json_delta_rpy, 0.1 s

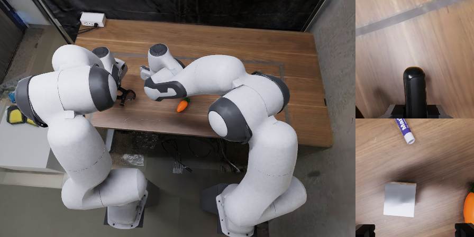R 501 135 118, 0 2 -100, -33 -94 -2, 78. L 509 371 72, 0 1 -100, 94 -35 0, 19. Camera -21 23 1046, 36 2 -93, 7 -100 1

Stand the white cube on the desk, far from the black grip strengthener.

{"right": {"position": {"x": 1.5, "y": 2.7, "z": -1.1}, "rotation": {"roll": -0.1, "pitch": -0.1, "yaw": -0.1}}, "left": {"position": {"x": -0.1, "y": 0.7, "z": -0.4}, "grip": 0.00}}
